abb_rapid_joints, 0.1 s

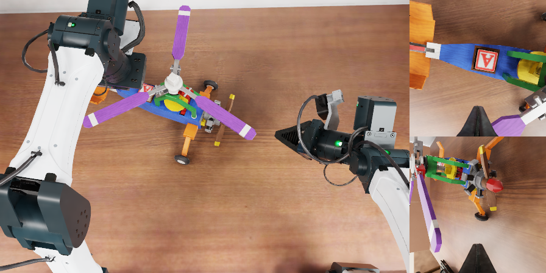R joints -5 75 42 -23 -52 26, 301 -140 173, 42 76 -49, 0 -54 -84, 0. L joints -11 110 109 -73 0 0, 417 171 215, 27 -5 -96, -18 -98 0, 0. Camera 24 20 904, 36 0 -93, -3 -100 -1
T_ROB_R: MoveAbsJ [-5.1,74.5,42.3,-22.5,-52.4,26.3], vmax, fine, tool0;
T_ROB_R: g_MoveTo 0.0;
T_ROB_L: MoveAbsJ [-10.7,109.7,109.2,-73.1,-0.3,-0.3], vmax, fine, tool0;
T_ROB_L: g_MoveTo 0.0;

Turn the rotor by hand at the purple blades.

T_ROB_L: MoveAbsJ [-10.9,108.1,101.9,-67.7,-0.8,-0.1], vmax, fine, tool0;
